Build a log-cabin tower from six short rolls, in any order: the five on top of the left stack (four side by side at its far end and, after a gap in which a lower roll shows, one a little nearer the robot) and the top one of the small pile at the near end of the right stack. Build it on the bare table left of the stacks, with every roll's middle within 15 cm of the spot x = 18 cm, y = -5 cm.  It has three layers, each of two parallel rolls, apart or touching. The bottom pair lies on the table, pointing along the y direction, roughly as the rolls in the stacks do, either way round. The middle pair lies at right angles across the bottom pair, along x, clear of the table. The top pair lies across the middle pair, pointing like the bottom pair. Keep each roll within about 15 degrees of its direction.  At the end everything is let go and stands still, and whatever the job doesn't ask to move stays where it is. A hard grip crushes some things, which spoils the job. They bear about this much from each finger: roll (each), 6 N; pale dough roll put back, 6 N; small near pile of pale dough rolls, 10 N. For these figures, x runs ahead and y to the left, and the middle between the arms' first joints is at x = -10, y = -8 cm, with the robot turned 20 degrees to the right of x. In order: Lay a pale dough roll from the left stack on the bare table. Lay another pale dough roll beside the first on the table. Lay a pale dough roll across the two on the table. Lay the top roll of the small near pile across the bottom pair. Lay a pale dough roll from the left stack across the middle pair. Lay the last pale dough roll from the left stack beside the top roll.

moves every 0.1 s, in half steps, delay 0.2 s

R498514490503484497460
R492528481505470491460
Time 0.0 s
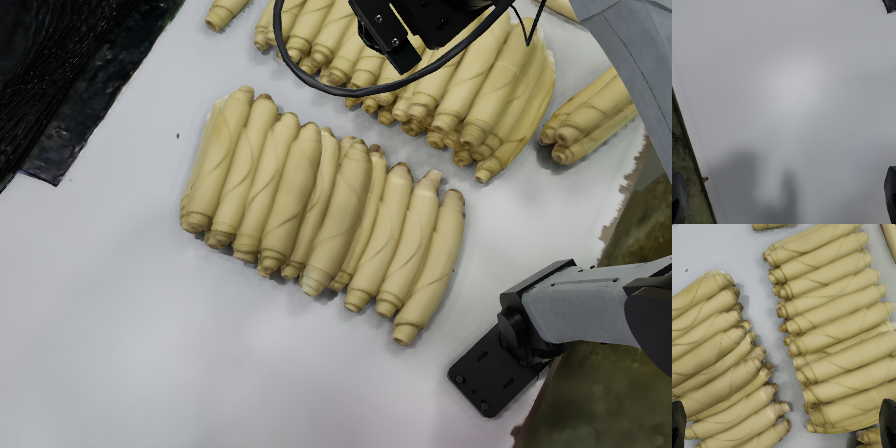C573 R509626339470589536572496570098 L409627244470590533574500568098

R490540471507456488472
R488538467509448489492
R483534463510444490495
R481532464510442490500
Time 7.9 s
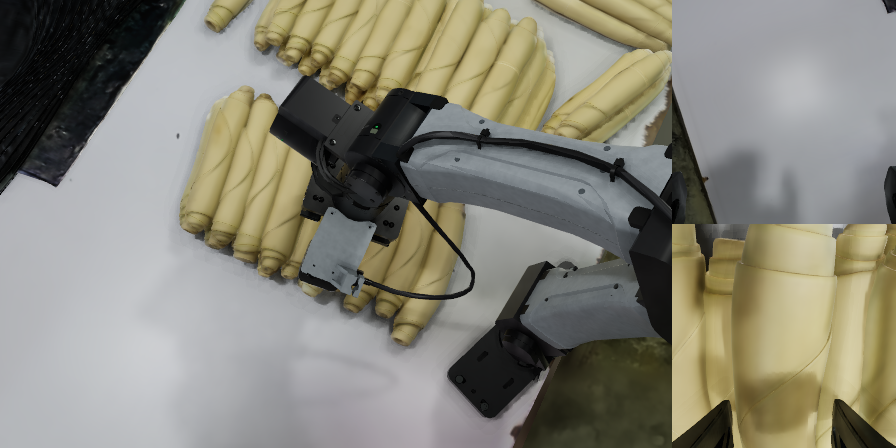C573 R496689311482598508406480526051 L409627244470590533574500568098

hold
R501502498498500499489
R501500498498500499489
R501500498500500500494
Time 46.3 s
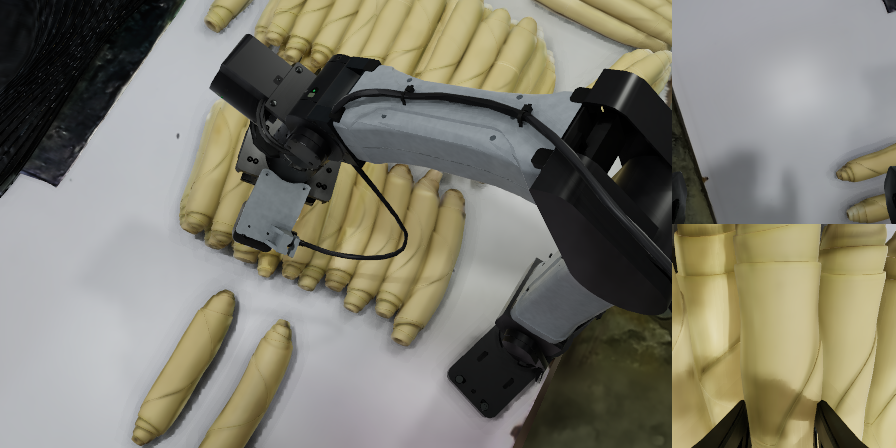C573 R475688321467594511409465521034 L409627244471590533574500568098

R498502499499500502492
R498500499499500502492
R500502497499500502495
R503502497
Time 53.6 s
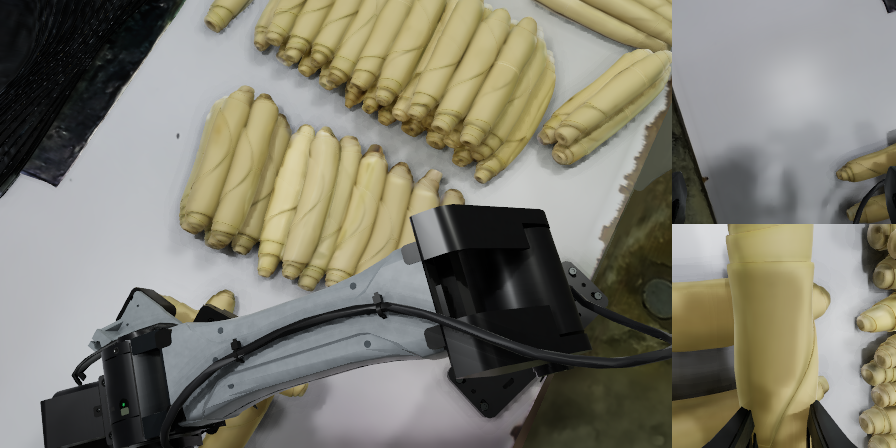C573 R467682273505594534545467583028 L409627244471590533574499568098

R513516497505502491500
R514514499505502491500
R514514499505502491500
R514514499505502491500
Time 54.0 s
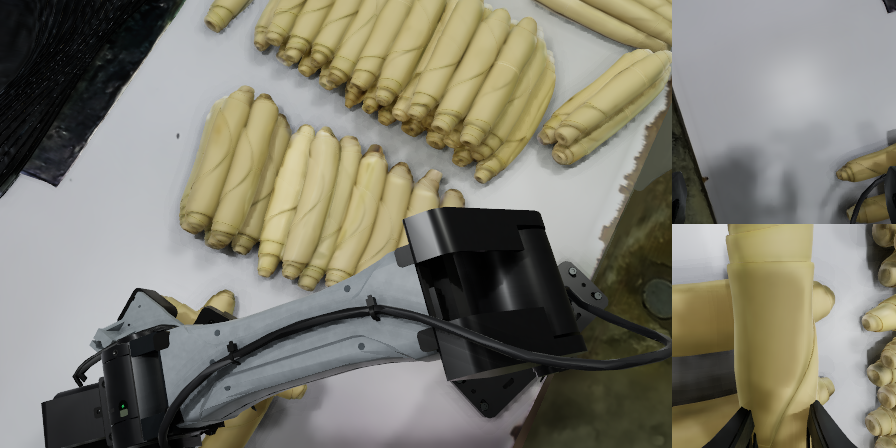C573 R467683272505594534546467583028 L409627244471590533574499568098

R513512500505502491500
R512506502503502493500
R509500505
R509500505
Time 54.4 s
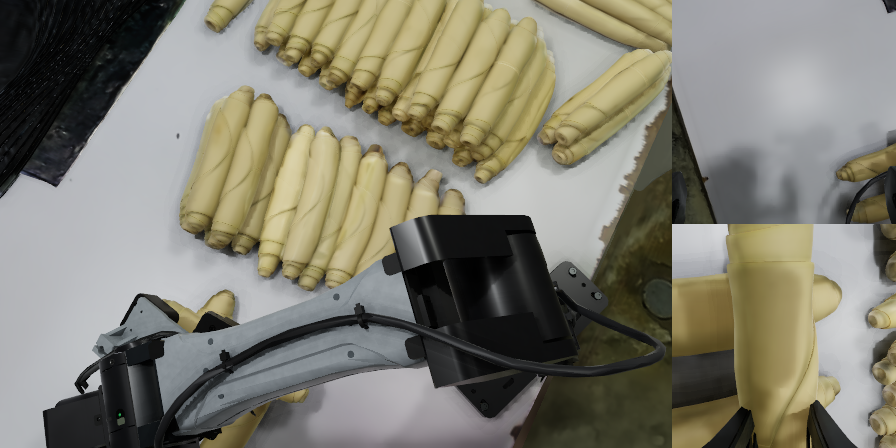C573 R468685272507593535546466582028 L409627244471590533574499568098

R509500505
R507500503
R507500503
hold
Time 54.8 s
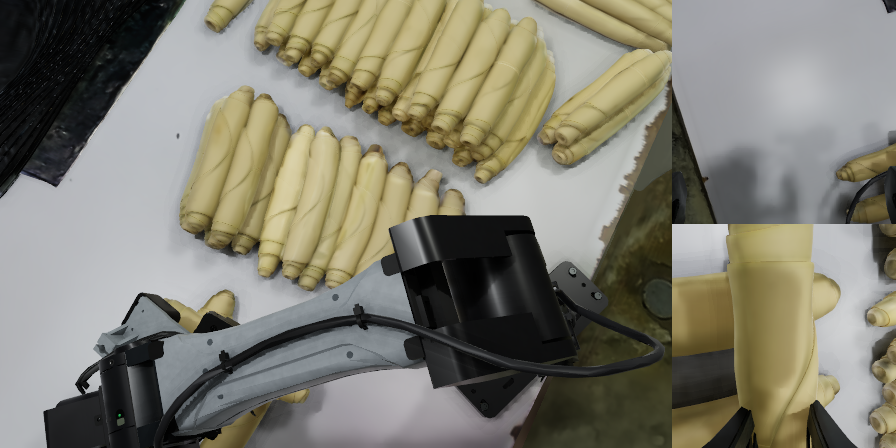C573 R468685272508593535546465582028 L409627244471590533574499568098

hold
hold
R493498499
R491498498
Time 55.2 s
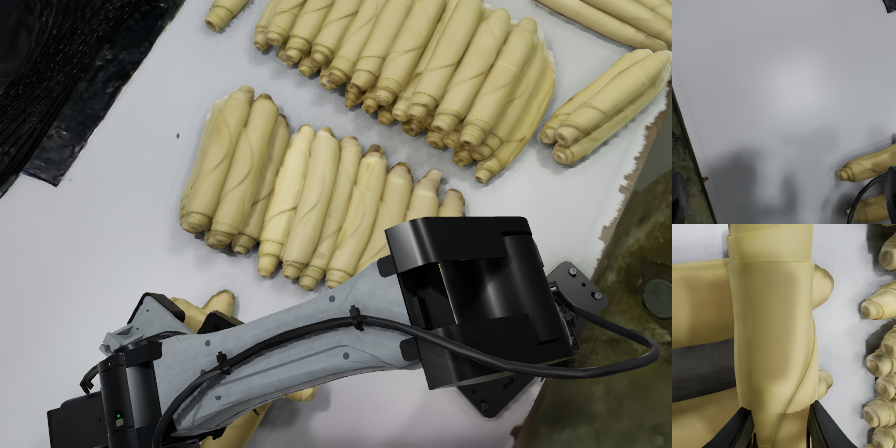C573 R470685272511593536545463581028 L409627244471590533574499568098

R491498498
R491498498
R493498499
R493498499
R493498499
R493498499
R494498501
R497498500
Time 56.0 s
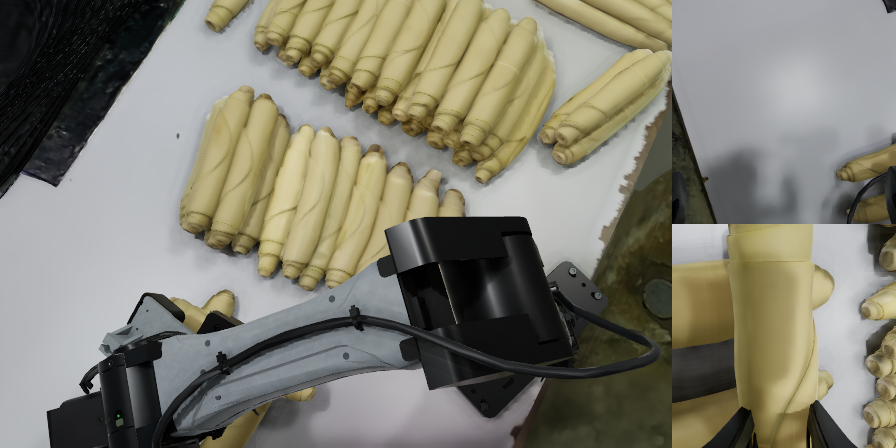C573 R469685272510593536546464581028 L409627244471590533574499568098

R497498500
R497498500500498503528
R497498500500498503528
R498498499499500502516
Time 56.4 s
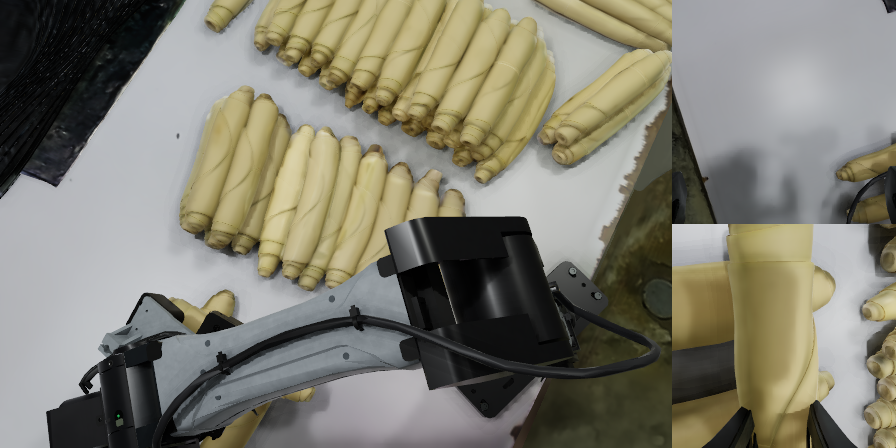C573 R469685272510593536546464581033 L409627244471590533574499568098

hold
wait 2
R500474490
R500448482
R508432499499510502500
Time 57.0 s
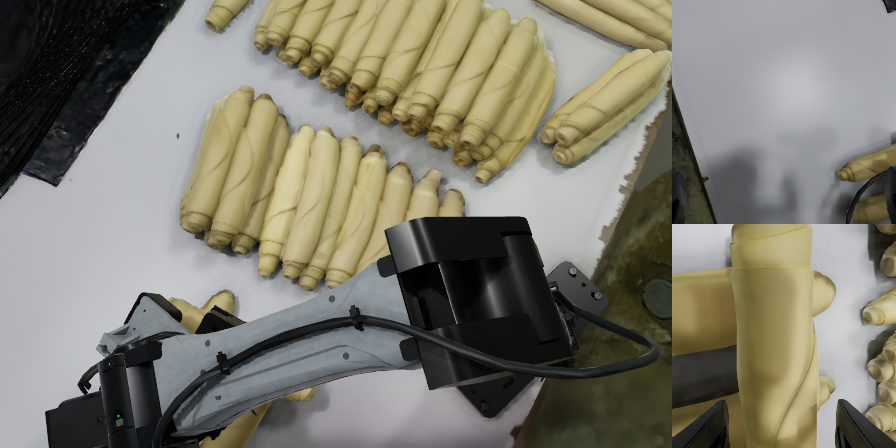C573 R469685272509593536546464581055 L409627244471590533574499568098

R525430520497522503500
R547446553497534500500
R552458573496538502500
R554474585496542502500
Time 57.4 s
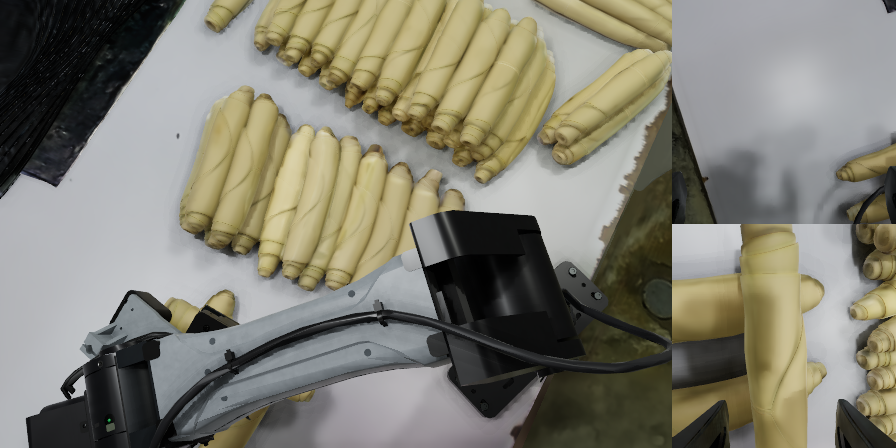C573 R468676272507593535549466580055 L409627244471590533574499568098

R558488581494540501500
R555494575493538499500
R552494573492538501500
R550494572492536504500
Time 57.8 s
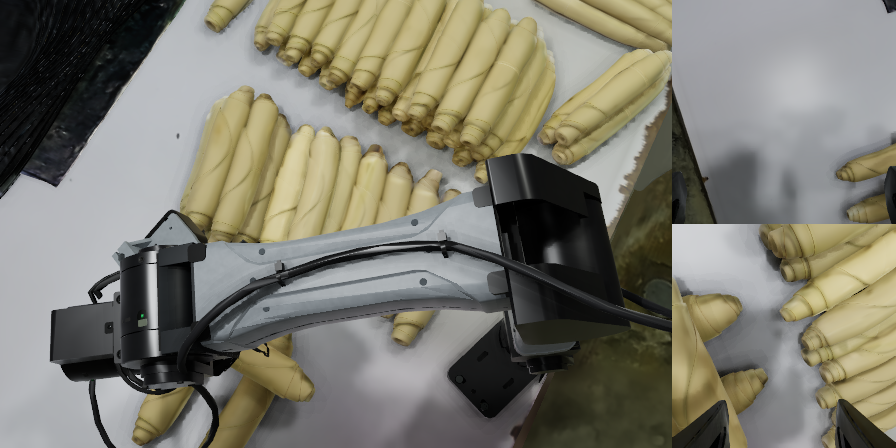C573 R474671286510594533565468569055 L409627244471590533574499568098

R553494568491536505500
R552496566492536507500
R549496566491534508500
R549498563491532508500
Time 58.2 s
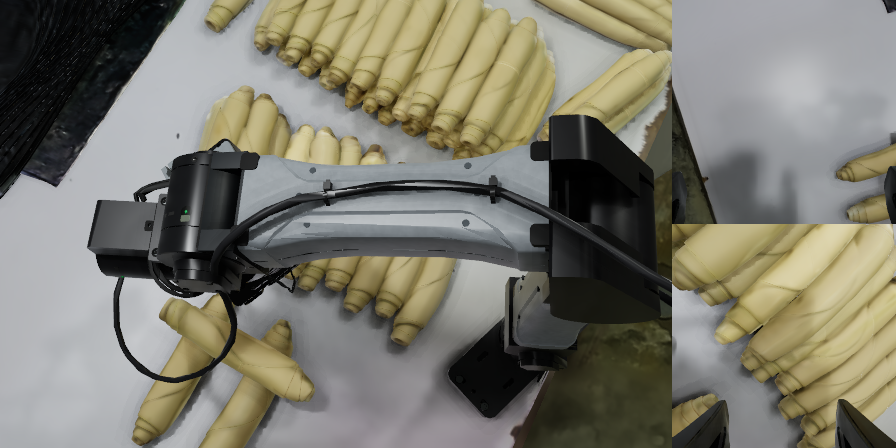C573 R482669300514594530578471555055 L409627244471590533574499568098

R550500562491532508500
R553500558491530508500
R556502555491530508500
R560502554491530508500
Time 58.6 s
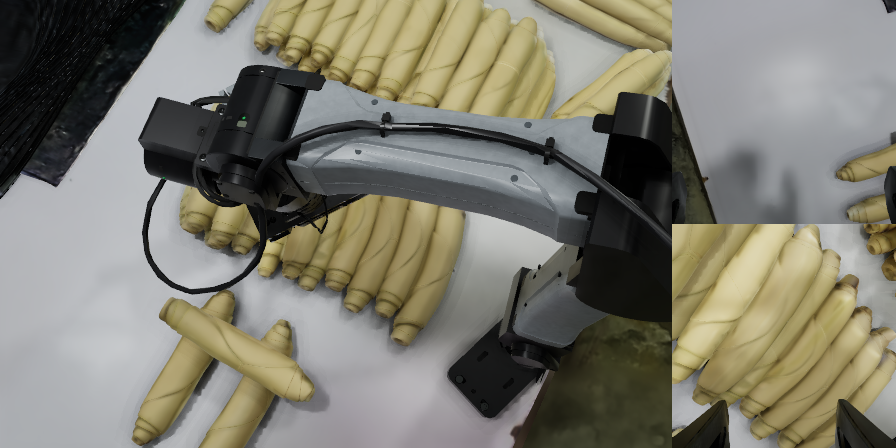C573 R491667312516595525589475539055 L409627244471590533574499568098

R559504551492530509500
R562504548491530511500
R564506545491530511500
R566506543491528511500
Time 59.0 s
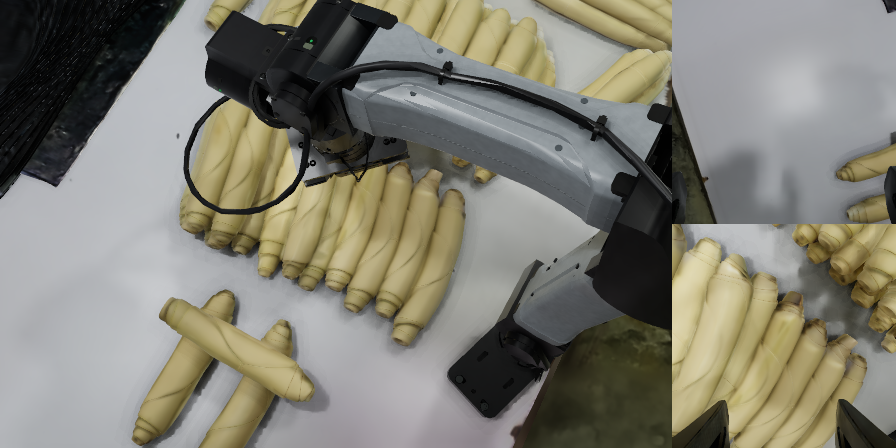C573 R501667323517596521595478522055 L409627244471590533574499568098

R567508539491528511500
R566510536493528512500
R566510533493528512500
R567510531493528512500
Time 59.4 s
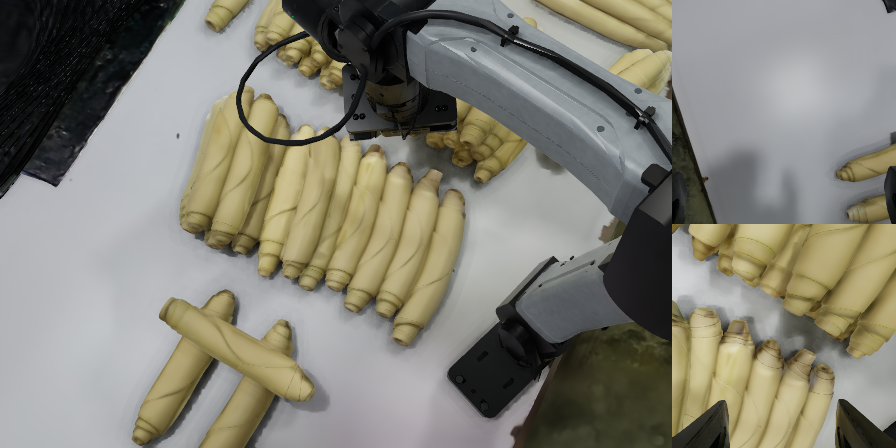C573 R514666331517597516598482504055 L409627244471590533574499568098

R567512531494528513500
R568512530494528513500
R570514528494526513500
R568512527496526515500
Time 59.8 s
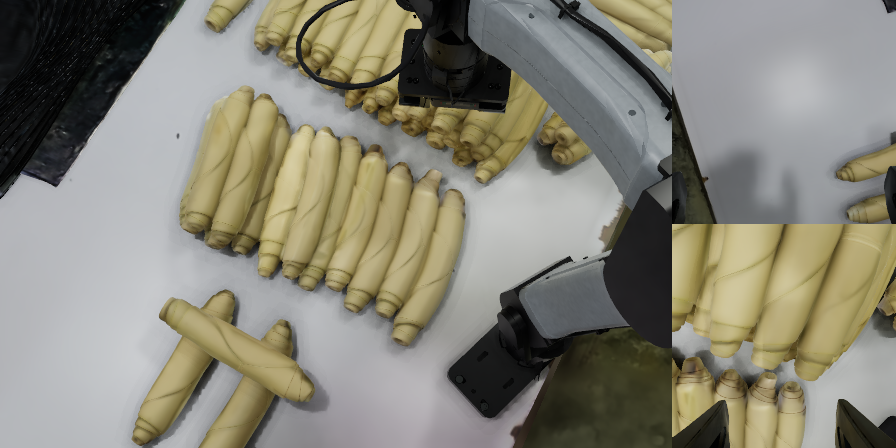C573 R527667337516598511598485485055 L409627244471590533574499568098

R569514525496526515500
R569516523496526515500
R569518523495526516500
R569522525493526515500
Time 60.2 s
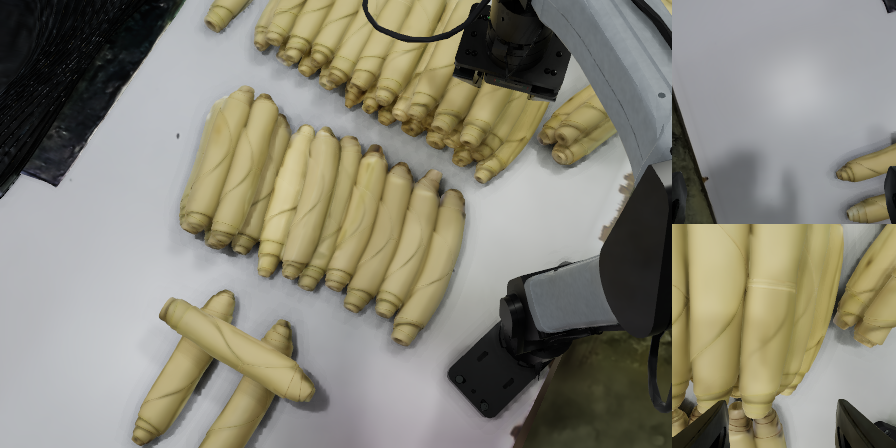C573 R541668342514599507594489468055 L409627244471590533574499568098

R568522527493528515500
R569518533497528516500
R569512535501528514500
R572512535501528514500
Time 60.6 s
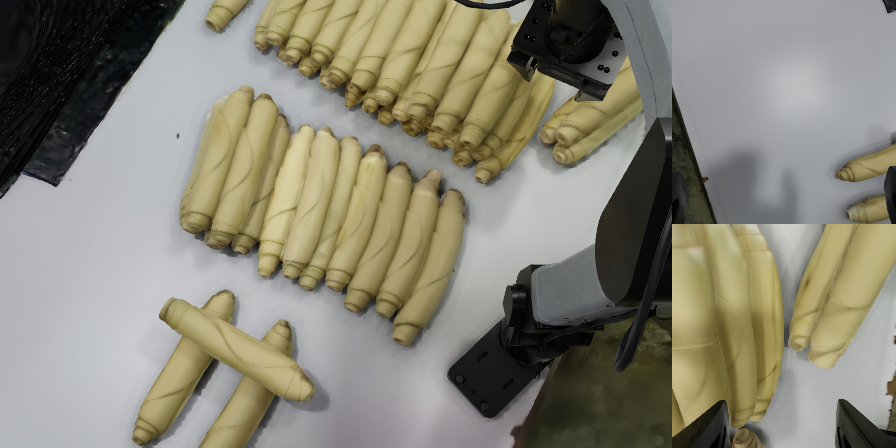C573 R555670344511599501587491452055 L409627244471590533574499568098

R572514535501528514500
R546512529500518513500
R540518527501516511500
R535520523501516511500
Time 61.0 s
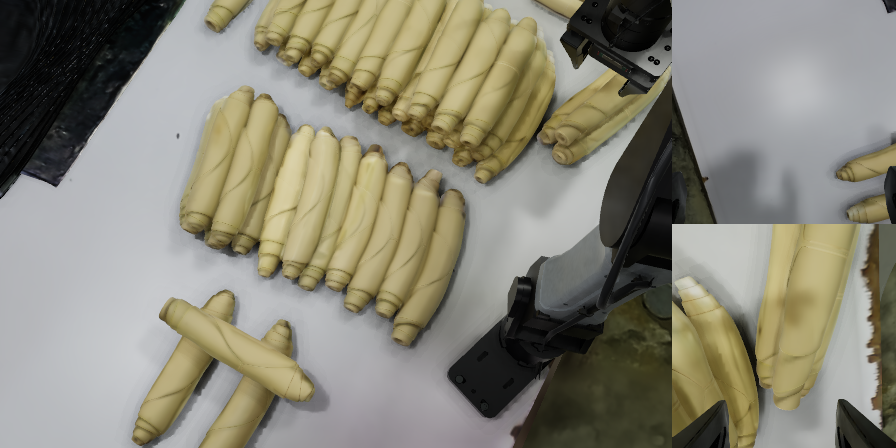C573 R569672348508600499578493437055 L409627244471590533574499568098

R538522523503518513500
R532518521502514510500
R518522519502512510500
R509526520504510508500
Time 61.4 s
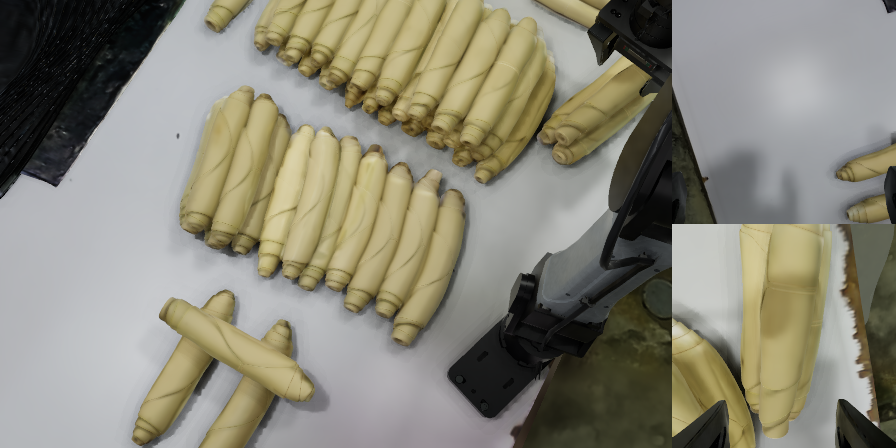C573 R576674349505600497572494431055 L409627244471590533574499568098

R506530518502512510500
R506530515502512510500
R507532511502514510500
R504534508500514510500
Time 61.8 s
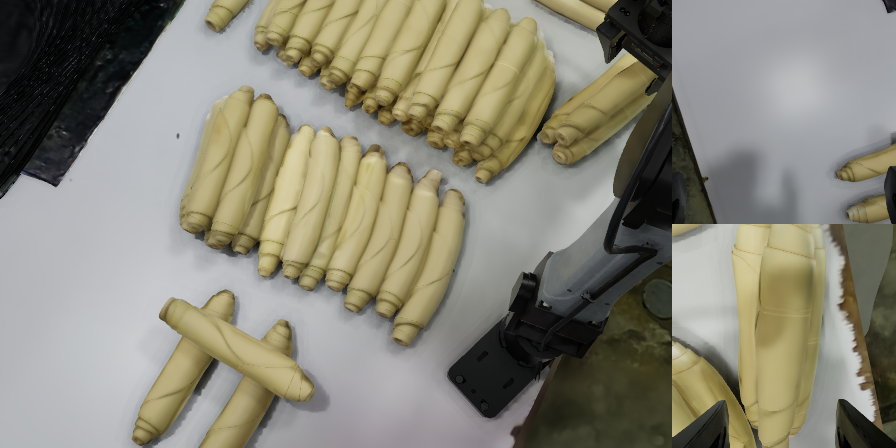C573 R578676351504600498570495429055 L409627244471590533574499568098

R503536505500514510500
R502536504497512510500
R499530502498510509500
R497526503498508509500
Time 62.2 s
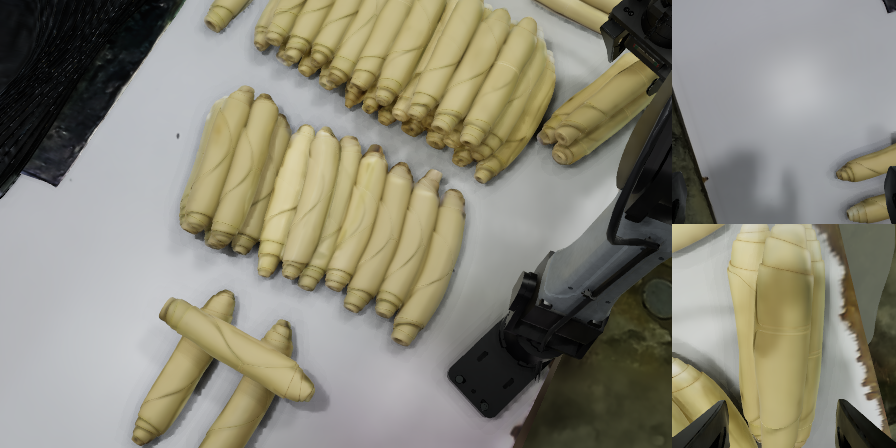C573 R579678352504600499567497426055 L409627244471590533574499568098

R496522502498506509500
R494520501498506509500
R494520501498506509500
R494520501498506509500
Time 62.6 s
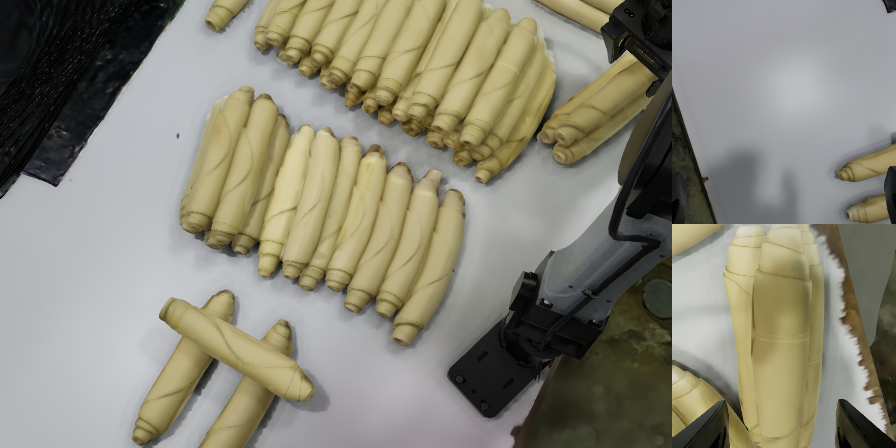C573 R580679352503600499566497425055 L409627244471590533574499568098

R496518499498506509500
R497512497498504506500
R498504499
hold
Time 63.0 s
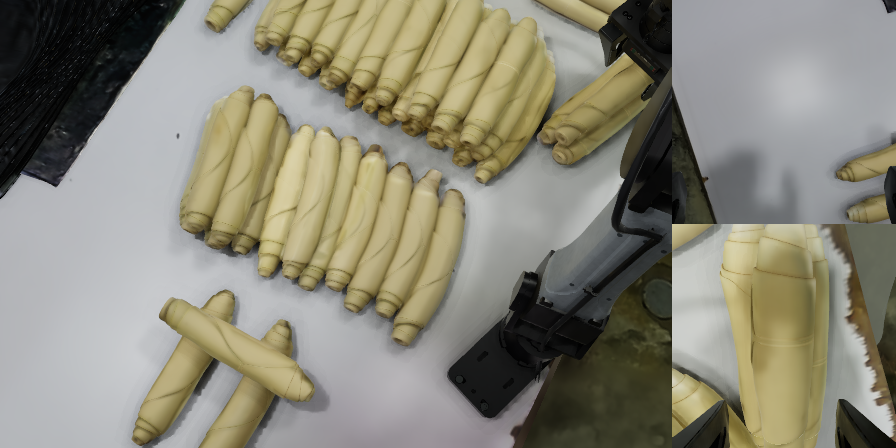C573 R579681352500600497564498423055 L409627244471590533574499568098

hold
hold
hold
R500514497
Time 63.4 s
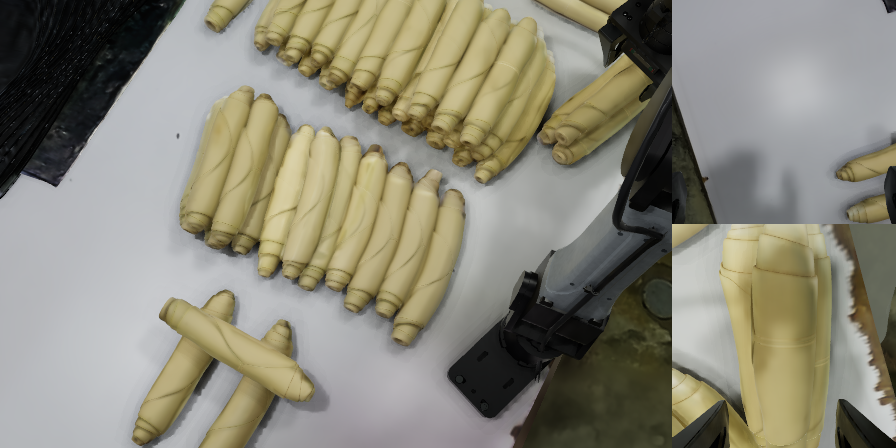C573 R579681352499600498564499423055 L409627244471590533574499568098

R497524495500502500500
R497530495
R498524499
R501516506
R502516507
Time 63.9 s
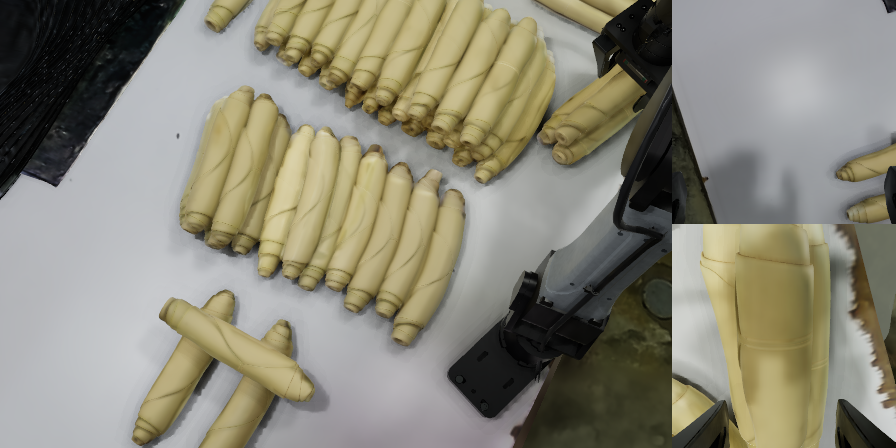C573 R578685350498600496563498423055 L409627244471590533574499568098

R502516507
R501518506
R502518504
R502512504
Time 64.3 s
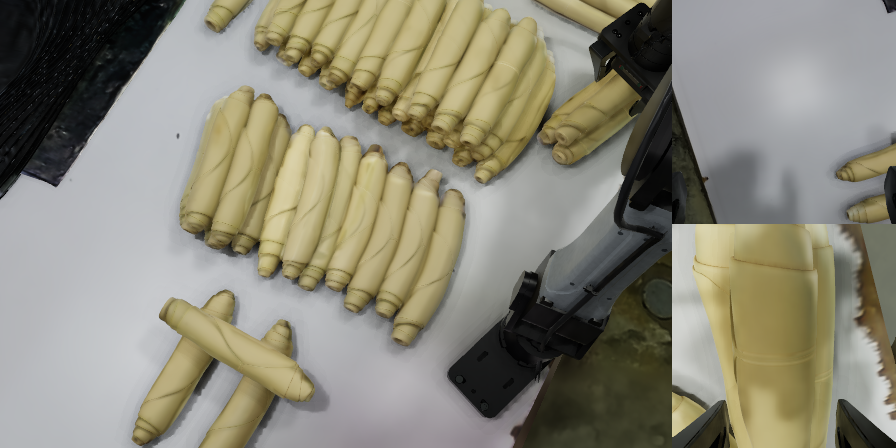C573 R578688351499600497563498422055 L409627244471590533574499568098

R502506504
R502502504
hold
hold
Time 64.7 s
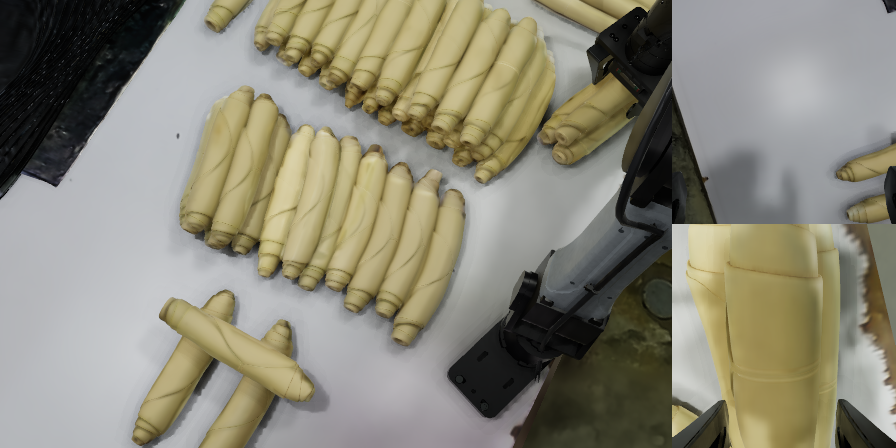C573 R578690351499600497563499422055 L409627244471590533574499568098

hold
R498502499500500500479
R498502499500500500479
R498500499500500500488
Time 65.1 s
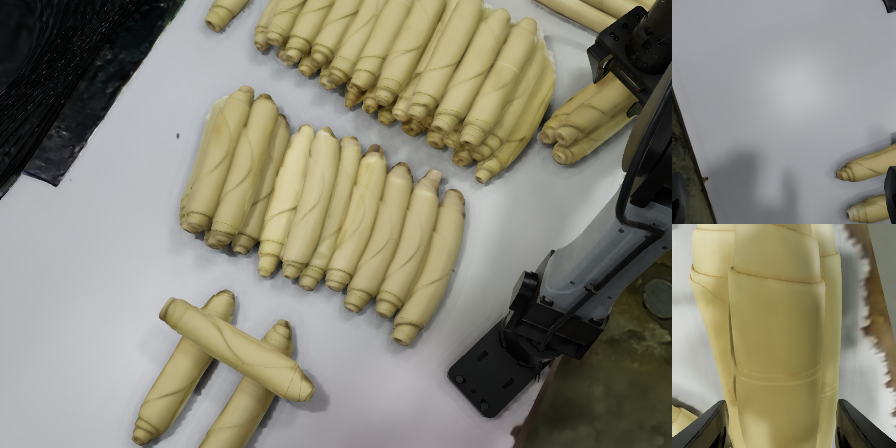C573 R579690351499600498563499422050 L409627244471590533574499568098

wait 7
R501474498
R501450498
R501422498
R503398503503498497500
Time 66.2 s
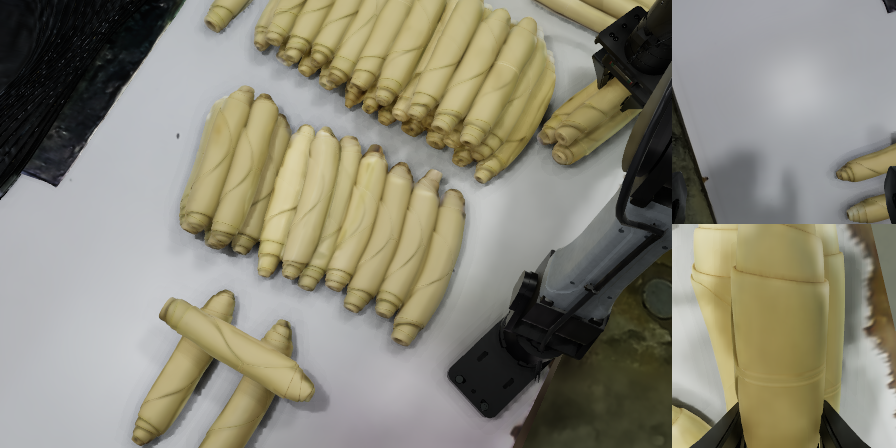C573 R578690351498600498563499422035 L409627244471590533574499568098

R505414507505498497500
R503438500505498497500
R501462496
R501470498
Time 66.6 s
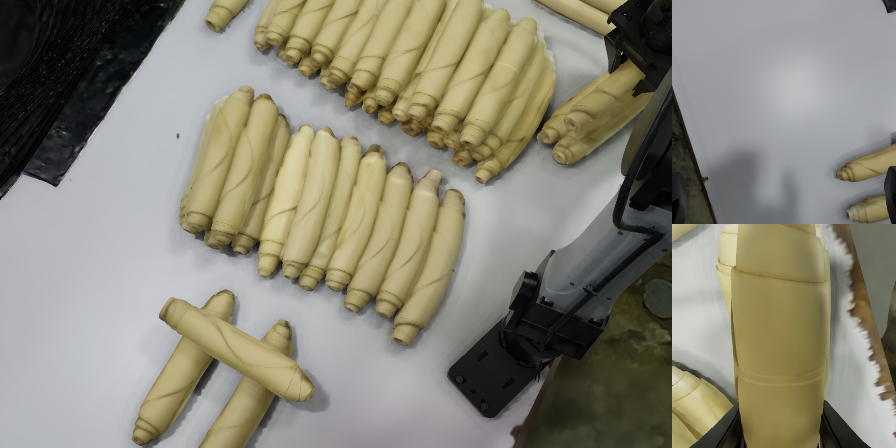C573 R579681352498600497563499422035 L409627244471590533574499568098

R502472504505498497500
R504472508507498495500
R505472509508498496500
R507478508507498495500
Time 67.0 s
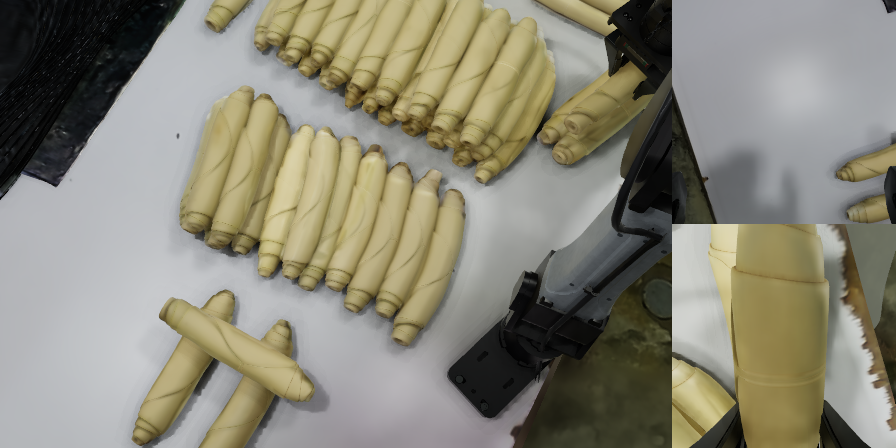C573 R578680350497600495563497422035 L409627244471590533574499568098

R503488505
hold
hold
hold
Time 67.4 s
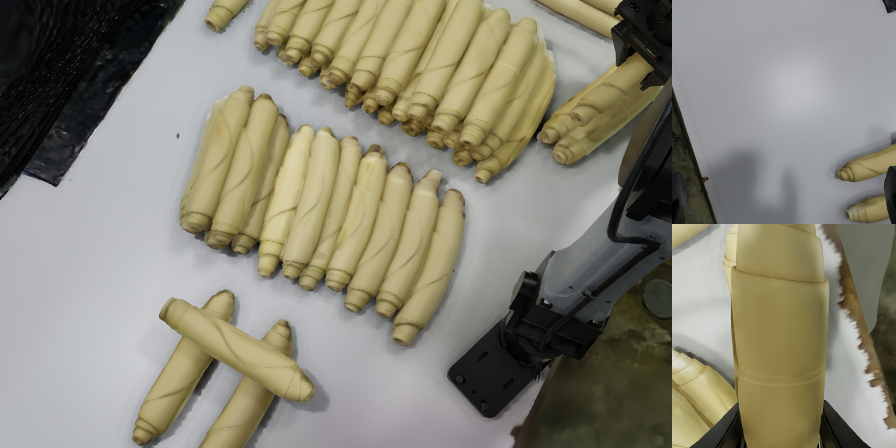C573 R579676351500600498563499422035 L409627244471590533574499568098

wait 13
R491478498502492501500
R483452496502482501500
R455446489502474501500
R428450480499468502500
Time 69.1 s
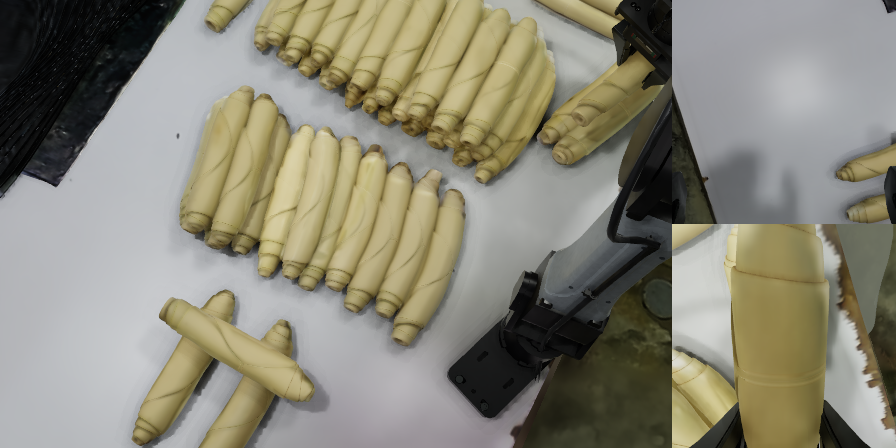C573 R579675351500600498564499423035 L409627244471590533574499568098

R407466468497466503500
R405476462499468502500
R408488458499470502500
R407496456496472502500
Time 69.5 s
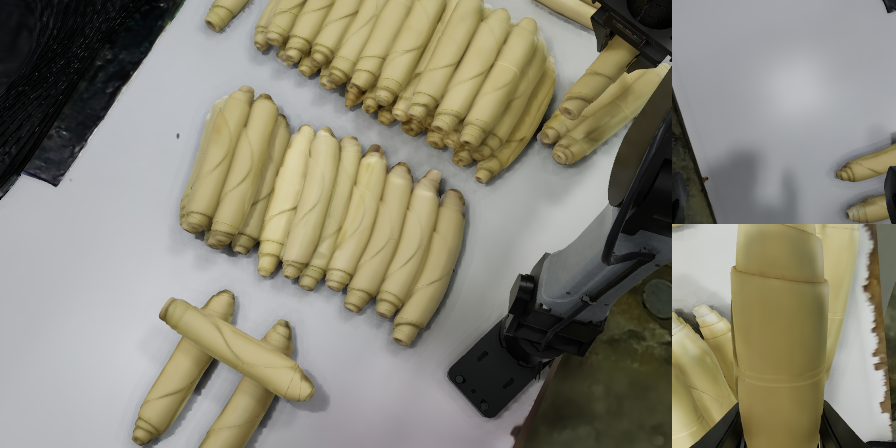C573 R569669352501600500576499435035 L409627244471590533574499568098

R409500460497472503500
R412500462497474503500
R413500461499476502500
R412498462499476502500
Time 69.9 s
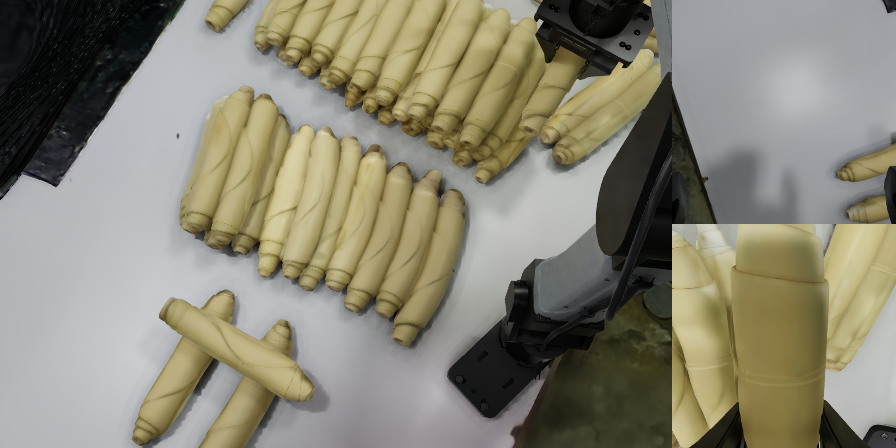C573 R555668348501600500587499450035 L409627244471590533574499568098

R415500459499476502500
R419500457499478502500
R421500454499478502500
R423500453499478502500
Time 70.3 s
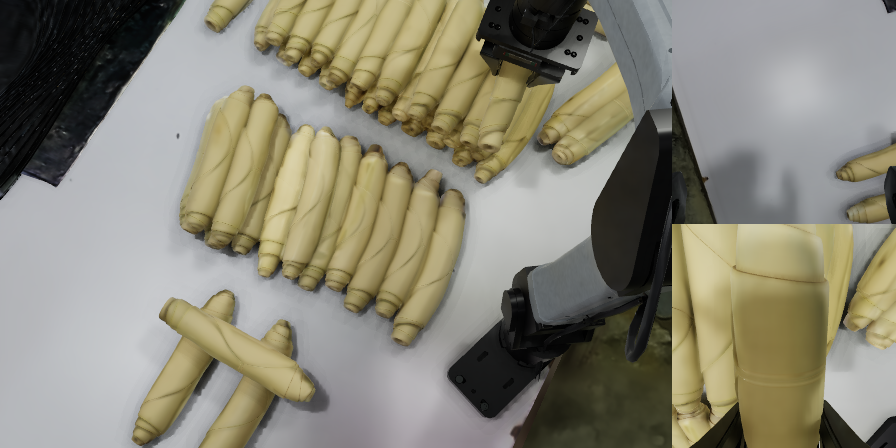C573 R540667345501600500594499466035 L409627244471590533574499568098

R422500450499478502500
R426502448499478502500
R428502446500478500500
R429500445500480500500
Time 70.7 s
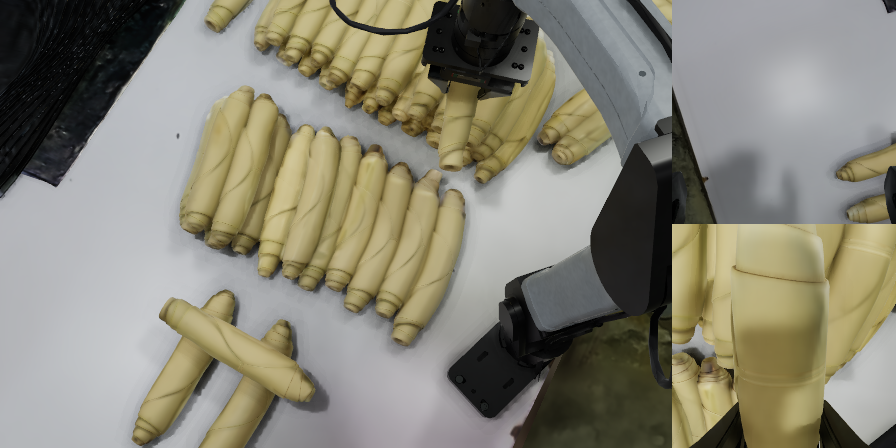C573 R526667340500600500598500482035 L409627244471590533574499568098

R430500443502480501500
R435500444502480501500
R439500442502480501500
R440500441502478501500
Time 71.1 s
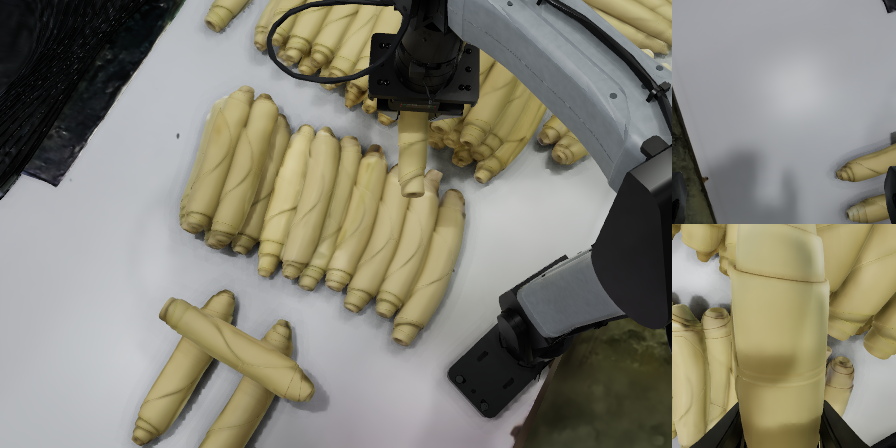C573 R513667332500600500600500499035 L409627244471590533574499568098

R440500441502478501500
R441502439502478501500
R443502441502478501500
R441504439503478500500
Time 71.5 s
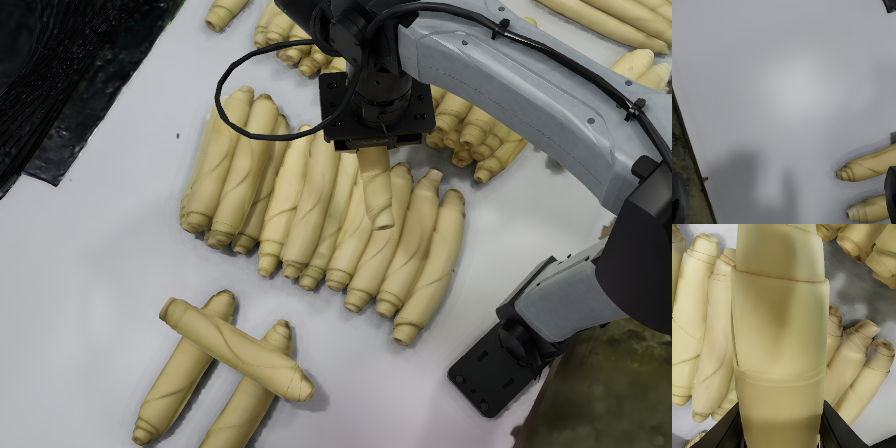C573 R502667323500600501599500515035 L409627244471590533574499568098

R443506441503478500500
R441506439502478501500
R444506439503480503500
R445506437503480503500
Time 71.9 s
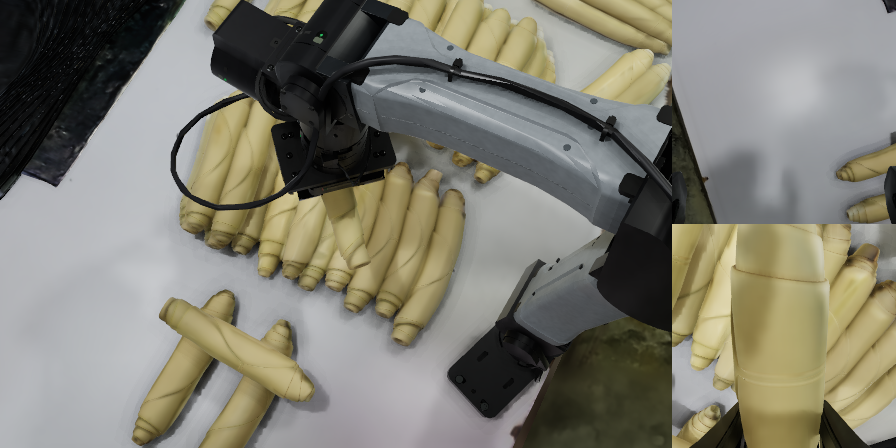C573 R492668312501600501595499531035 L409627244471590533574499568098

R448506434503478503500
R448508434503478503500
R449508433503478503500
R450510431502478501500
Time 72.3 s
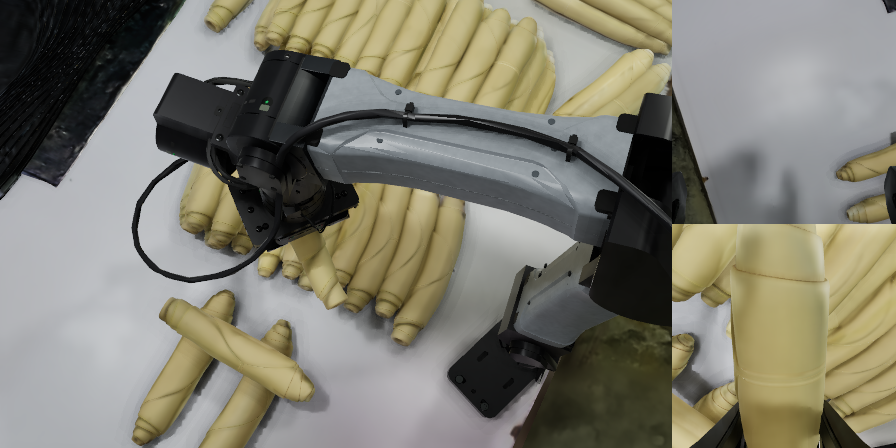C573 R484669301500600502589499546035 L409627244471590533574499568098

R454512429502478501500
R456512428502478501500
R460512426503476503500
R458512425503476503500
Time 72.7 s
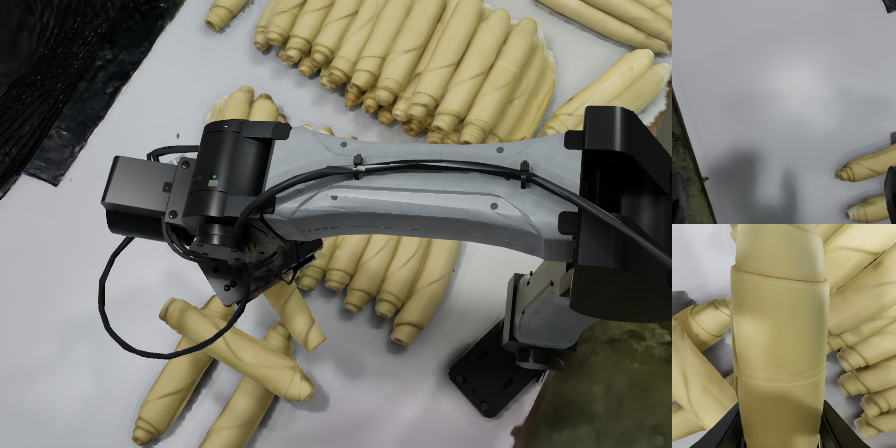C573 R476671289500600502581499559035 L409627244471590533574499568098

R460512426503476503500
R460514426502476504500
R461514427500476503500
R461514424502476501500
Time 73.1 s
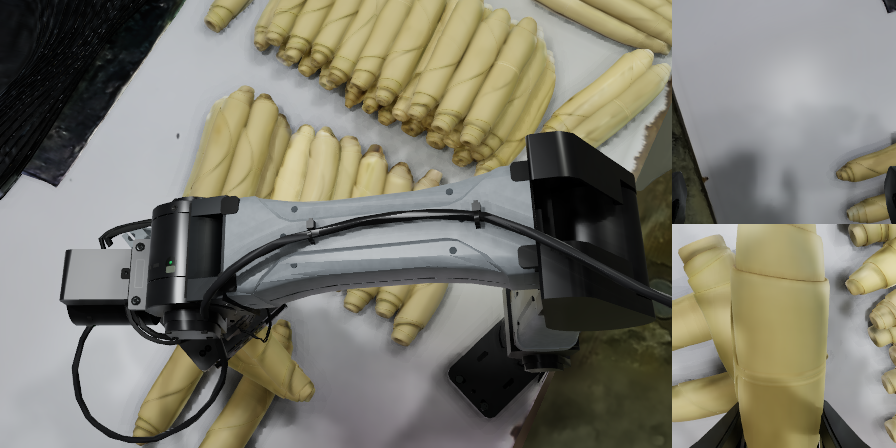C573 R469673276500600503570498571035 L409627244471590533574499568098

R460518426502474501500
R461522424502474501500
R478518451502482501500
R482524459502482501500
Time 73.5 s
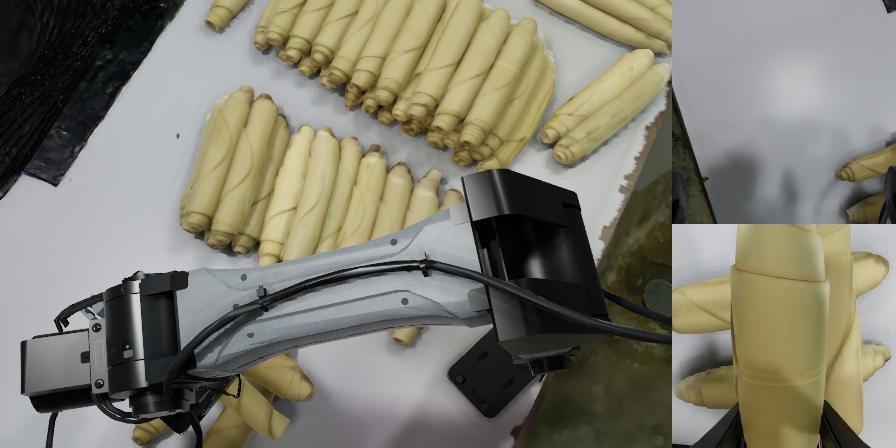C573 R463676264499600503559498580035 L409627244471590533574499568098

R484526466502482501500
R481532464502482501500
R486526470502486501500
R490524481500490503500
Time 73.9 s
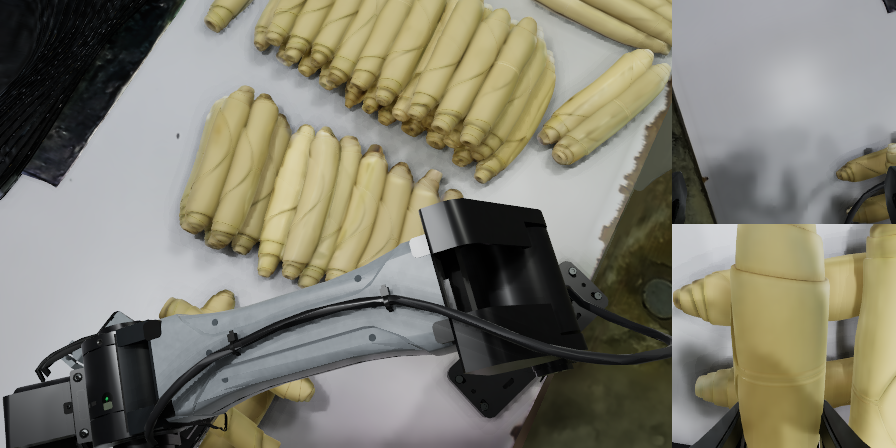C573 R460679257499600503552498586035 L409627244471590533574499568098

R493522489500492503500
R495526493500494503500
R502532494
R507536495
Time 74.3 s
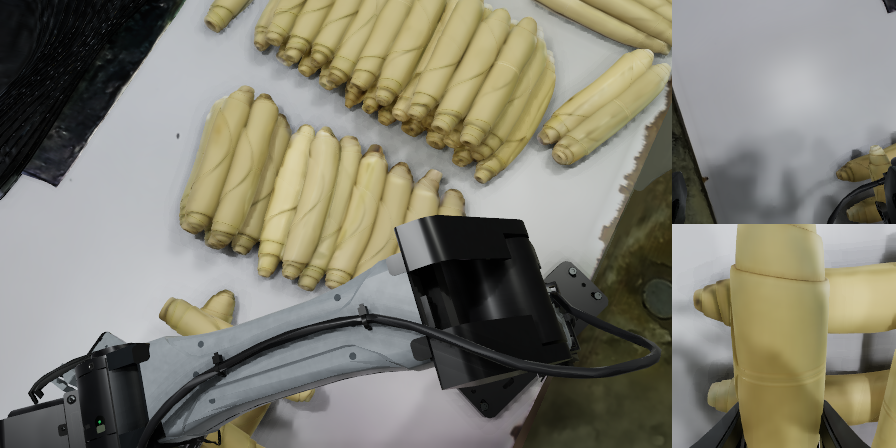C573 R458682255497600503548499588035 L409627244471590533574499568098

R509536495503496497500
R509534495503496497500
R509532495503496497500
R509526495503496497500
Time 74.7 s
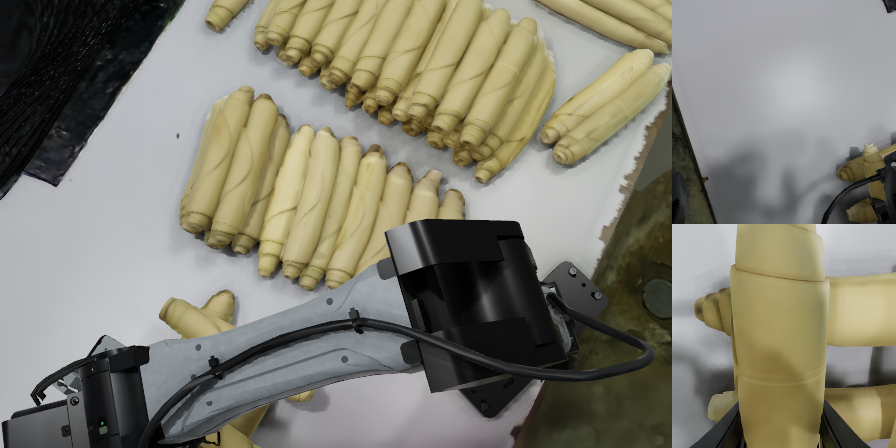C573 R457685254496600503547500588035 L409627244471590533574500568098

R511522496503496497500
R513518497
R513518497501496496500
R513516497502496494500
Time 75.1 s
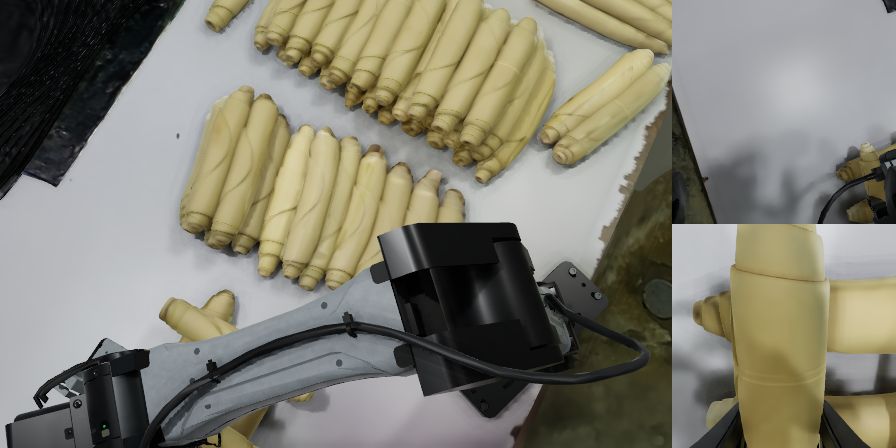C573 R457687254496600503547500589035 L409627244471590533574500568098

R513516497
R513514497
R511510499
R504504501
